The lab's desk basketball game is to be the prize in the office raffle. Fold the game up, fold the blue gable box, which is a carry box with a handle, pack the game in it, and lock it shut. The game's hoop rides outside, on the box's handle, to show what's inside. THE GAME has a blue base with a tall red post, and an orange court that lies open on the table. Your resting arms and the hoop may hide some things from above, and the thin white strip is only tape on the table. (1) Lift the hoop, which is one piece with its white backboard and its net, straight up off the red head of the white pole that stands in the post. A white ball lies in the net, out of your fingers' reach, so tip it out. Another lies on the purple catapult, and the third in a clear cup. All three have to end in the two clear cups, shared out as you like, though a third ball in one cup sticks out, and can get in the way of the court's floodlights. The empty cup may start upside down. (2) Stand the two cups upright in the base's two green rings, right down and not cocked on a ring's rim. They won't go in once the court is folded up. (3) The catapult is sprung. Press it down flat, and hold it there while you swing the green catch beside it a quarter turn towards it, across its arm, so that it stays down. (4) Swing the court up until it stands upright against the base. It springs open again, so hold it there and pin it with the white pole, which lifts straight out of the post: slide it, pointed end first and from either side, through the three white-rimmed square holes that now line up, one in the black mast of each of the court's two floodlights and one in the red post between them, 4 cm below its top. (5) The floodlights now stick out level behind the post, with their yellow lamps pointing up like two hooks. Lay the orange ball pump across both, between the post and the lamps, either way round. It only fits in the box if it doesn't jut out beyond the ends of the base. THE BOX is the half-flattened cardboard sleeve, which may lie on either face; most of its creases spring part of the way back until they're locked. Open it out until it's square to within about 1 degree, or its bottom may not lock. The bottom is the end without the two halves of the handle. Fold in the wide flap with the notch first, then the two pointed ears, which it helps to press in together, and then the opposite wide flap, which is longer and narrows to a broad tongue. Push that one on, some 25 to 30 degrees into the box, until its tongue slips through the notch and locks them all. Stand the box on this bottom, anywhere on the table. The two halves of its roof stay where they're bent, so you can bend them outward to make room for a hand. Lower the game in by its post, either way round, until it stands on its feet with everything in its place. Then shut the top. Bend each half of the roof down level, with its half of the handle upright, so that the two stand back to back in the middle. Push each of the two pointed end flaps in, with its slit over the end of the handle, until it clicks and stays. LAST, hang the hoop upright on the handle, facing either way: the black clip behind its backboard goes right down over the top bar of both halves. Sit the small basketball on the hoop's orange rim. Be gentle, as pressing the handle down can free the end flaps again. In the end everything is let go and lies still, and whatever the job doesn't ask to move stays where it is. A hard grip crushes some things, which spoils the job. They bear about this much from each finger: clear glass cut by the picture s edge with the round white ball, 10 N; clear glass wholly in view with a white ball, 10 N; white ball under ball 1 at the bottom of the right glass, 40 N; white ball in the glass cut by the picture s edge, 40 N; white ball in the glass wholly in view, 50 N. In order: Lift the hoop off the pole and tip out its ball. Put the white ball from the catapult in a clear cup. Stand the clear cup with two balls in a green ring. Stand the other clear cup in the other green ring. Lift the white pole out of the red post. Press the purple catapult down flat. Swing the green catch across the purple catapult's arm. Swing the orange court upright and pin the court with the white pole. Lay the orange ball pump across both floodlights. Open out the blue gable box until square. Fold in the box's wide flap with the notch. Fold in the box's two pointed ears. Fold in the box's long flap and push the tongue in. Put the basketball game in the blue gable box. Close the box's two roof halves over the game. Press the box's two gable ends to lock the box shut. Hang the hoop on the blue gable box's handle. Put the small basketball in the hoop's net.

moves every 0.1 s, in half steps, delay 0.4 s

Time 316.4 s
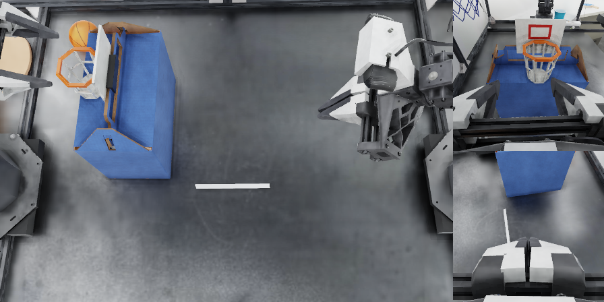C573 R526637307434574512481500402000 L425639332597526499499498400079

L495500566503500505500
L493502565500500506500
L492506556496498513500
L489508551493498521500
L488512542491496529500
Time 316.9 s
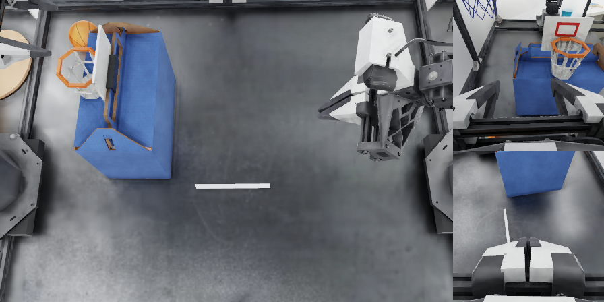C573 R526637307434574512481500402000 L422639348596527499500498400079

L487514532489494532500
L489516520488492536500
L487518513488490538500
L489514509489488539500
L487512508493488540500
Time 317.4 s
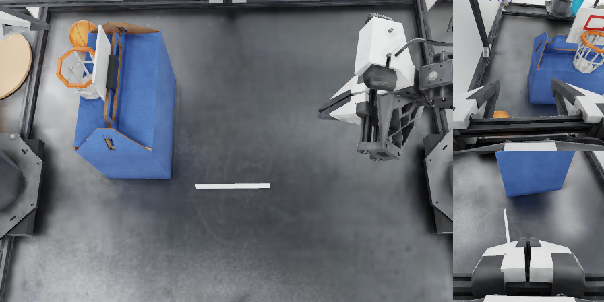C573 R526637307434574512481500402000 L419642359591542499504490401079

L486510510495484540500
L485510508496484539500
L484510511498480537500
L483510513500478538500
L485508514503476537500
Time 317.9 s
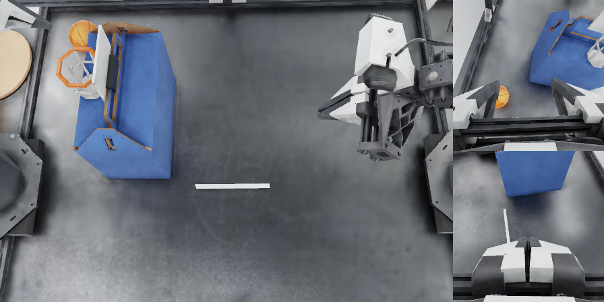C573 R526637307434574512481500402000 L416647361577564500517479404079

L485508514505476535500
L482510515508474534500
L482512517511474531500
L484522516512476529500
L487530515510476527500
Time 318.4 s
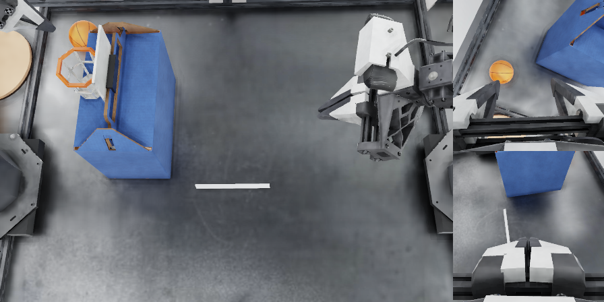C573 R526637307434574512481500402000 L412653363555583505539479410079

L496544513510480522500
L503550516510486516500
L505540510507494511500
L505534510504498506500
L506532506
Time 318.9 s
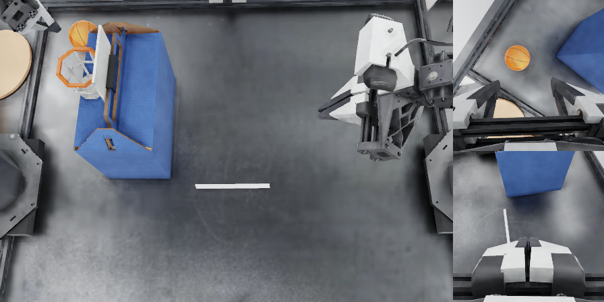C573 R526637307434574512481500402000 L409660367532593518562494422079

L509532505
L509526505
L510518503
L508516501
L508516501
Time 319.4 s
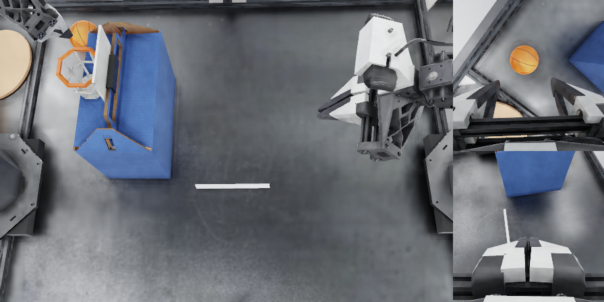C573 R526637307434574512481500402000 L410668369527594520565498424079

L508516502
L508514502
L506510500
L504504499
L503500499
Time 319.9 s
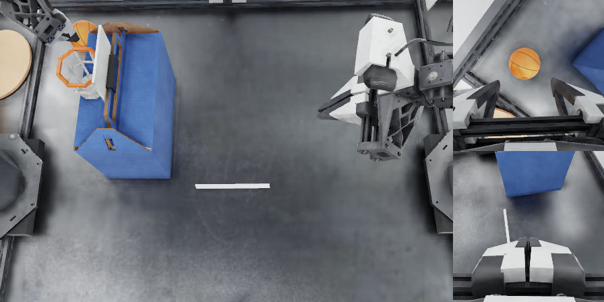C573 R526637307434574512481500402000 L411673370527594520566497425079

L503498497
L503498497
L503496497
L503496499
L500496500
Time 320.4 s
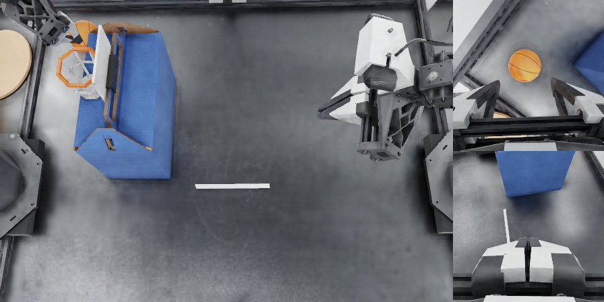C573 R526637307434574512481500402000 L412674370527594520566497425079

L500494500
L500494500
L501494503
hold
hold
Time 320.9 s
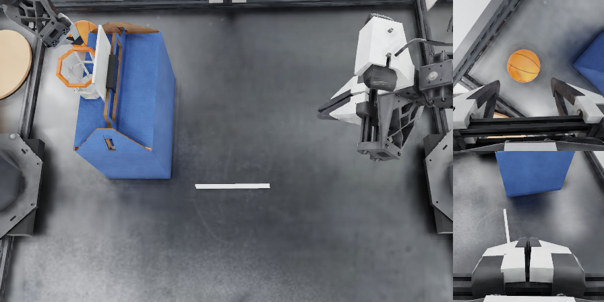C573 R526637307434574512481500402000 L412675370527594520565498424079

hold
L504518506
L511536510
L508536507
L510540503
L509542505497502501500
L509542505
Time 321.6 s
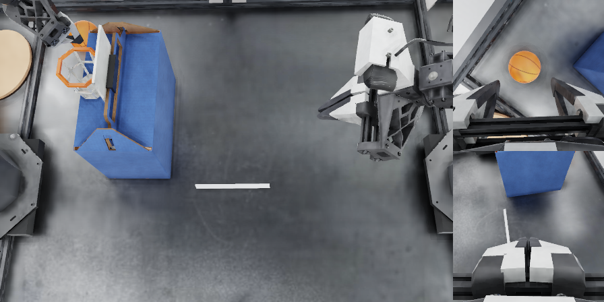C573 R526637307434574512481500402000 L413675371527594522565500424079

L504532501
L503530499
L503528499
L504528499
L504528499
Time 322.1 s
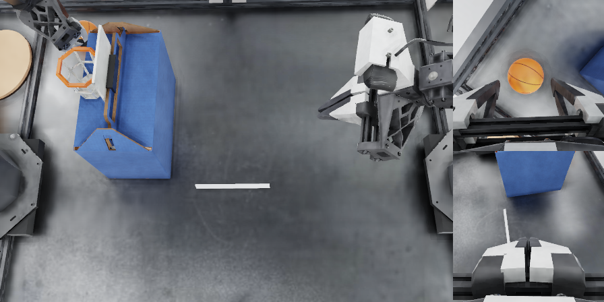C573 R526637307434574512481500402000 L415681373527594523564500423079

L504528499
L504526499
L501520498
L501516498
L499512496
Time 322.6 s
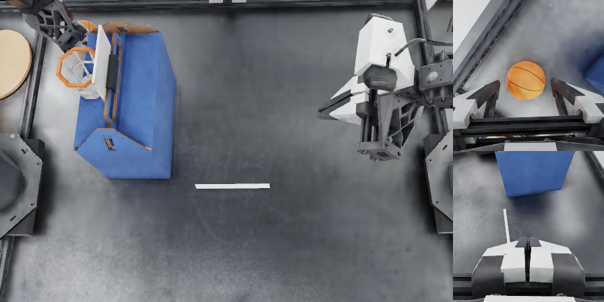C573 R526637307434574512481500402000 L415684374527594522564500423079

L499510497
L499512496
L499510496497500501492
L501508498498500499492
L499506497500500500493
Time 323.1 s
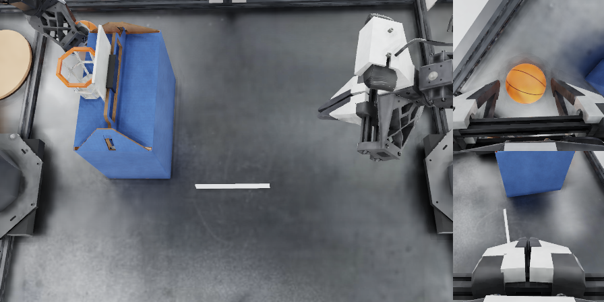C573 R526637307434574512481500402000 L416686374527594522564500423079

L499504497
hold
hold
hold
hold
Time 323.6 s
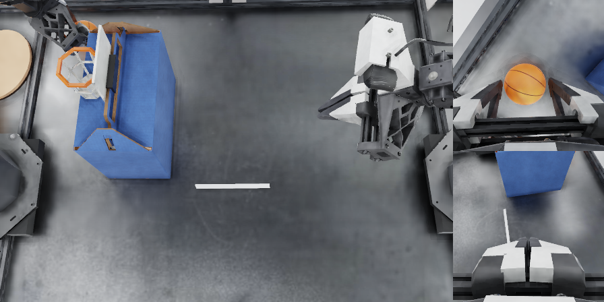C573 R526637307434574512481500402000 L416687374527594522564500423070

L500500500500500500492
L500498500500500500492
L500498500500500500493
hold
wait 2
L500500500500500500490
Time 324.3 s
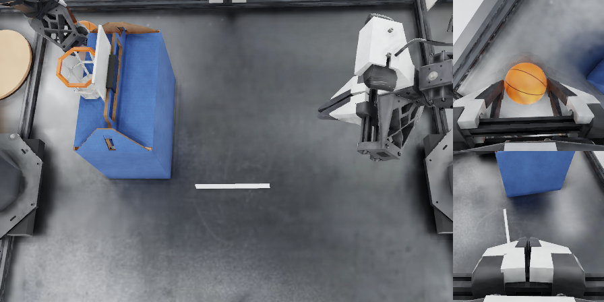C573 R526637307434574512481500402000 L416687373527594522564500423064

hold
hold
hold
hold
hold
hold
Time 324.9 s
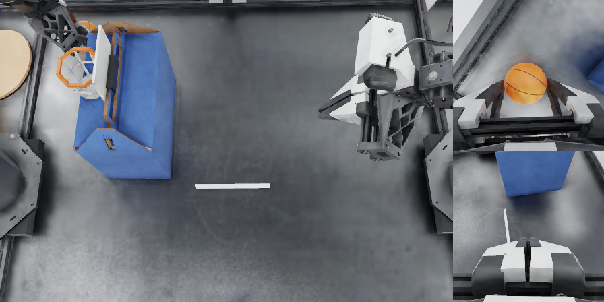C573 R526637307434574512481500402000 L416687373527594522564500423064

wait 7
L500452500
L499406496
L503370499
L502360501504504499490
L507366492504512501490
L511370487504518501490
L518378477503528503490
L522382471503534503490
L524388466501542504490
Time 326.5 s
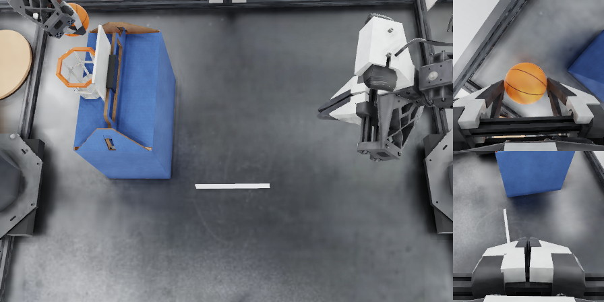C573 R526637307434574512481500402000 L416665371527594519563498422064

L526394464501544504490
L525398464501546504490
L525400464503544505490
L526406460503542505490
L529410457501542503490
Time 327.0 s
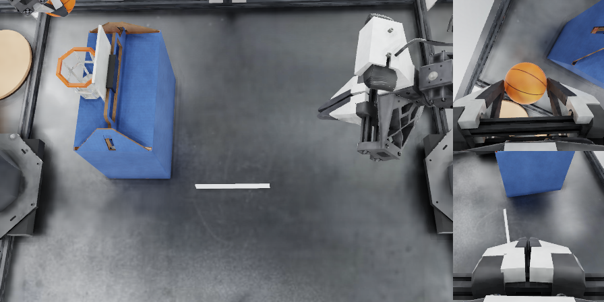C573 R526637307434574512481500402000 L419644365528595512544499410064

L532422447501536503490
L533432437501532503490
L536448430502524501490
L536460428503516499490
L531470437503508499490
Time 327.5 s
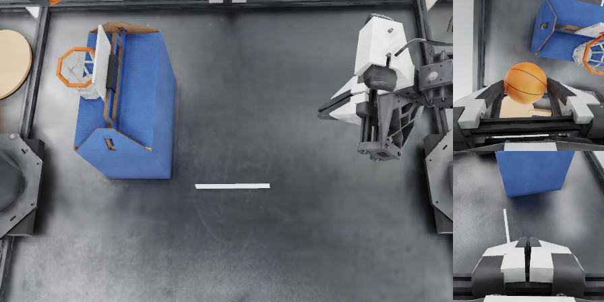C573 R526637307434574512481500402000 L425624354526597501511498401064

L532480435
L531486432
L532490428
L523498449
L519510460
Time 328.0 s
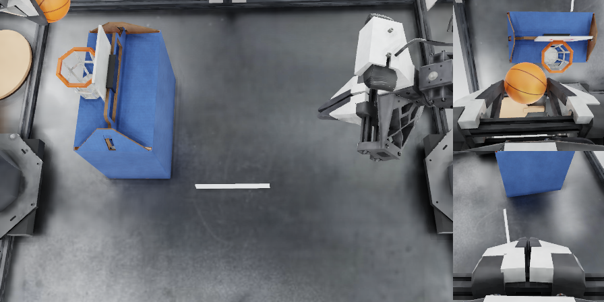C573 R526637307434574512481500402000 L432616339526597499500499400064

L517518468
L517520468
L511516478
L507518492
L504522499
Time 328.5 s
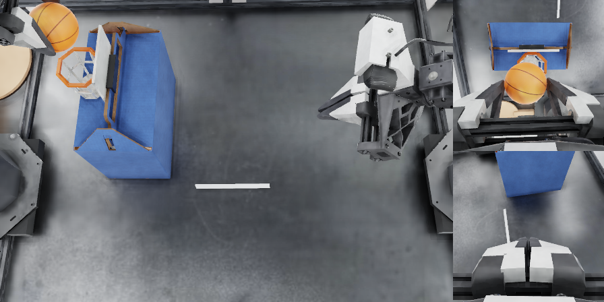C573 R526637307434574512481500402000 L437615327526597499499499400064

L503524503
L504522501
L503522503
L503520503
L504520501
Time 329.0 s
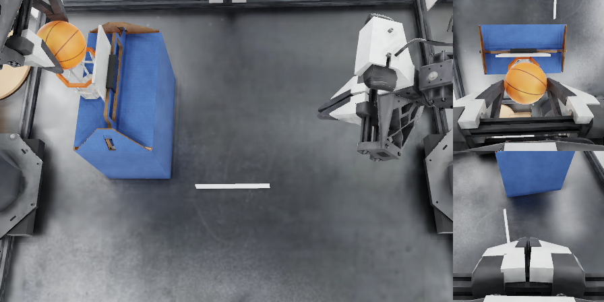C573 R526637307434574512481500402000 L438619324526597499499500400064

L504514501
L504508501
L503504503
L504504501
L504504501
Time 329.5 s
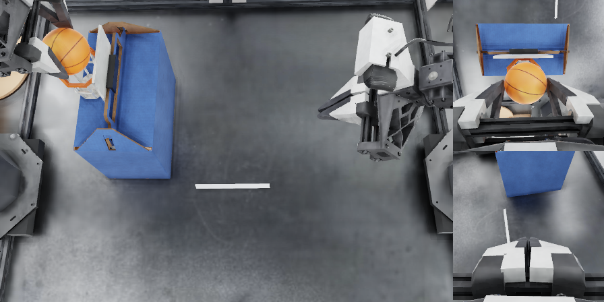C573 R526637307434574512481500402000 L438622324526597499500499400064

L502504501
hold
hold
hold
hold
hold
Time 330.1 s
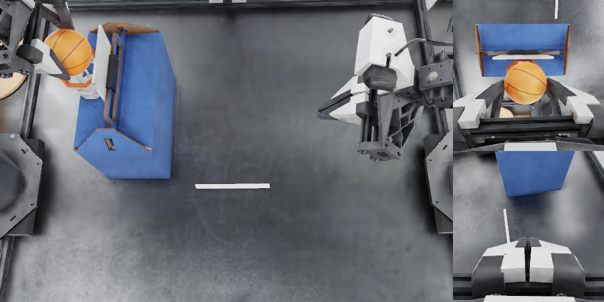C573 R526637307434574512481500402000 L438622324526597500499500400063

hold
L499512502
L499522504
L498526506
L499526504
L499522504
L499520502
L499514504
L499512502
L499512502
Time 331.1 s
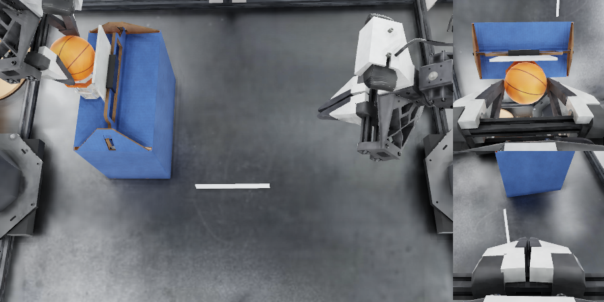C573 R526637307434574512481500402000 L438627324525597499498500400063

L497512501
L497510501497498501507
L497510501
L497510501
L497510501
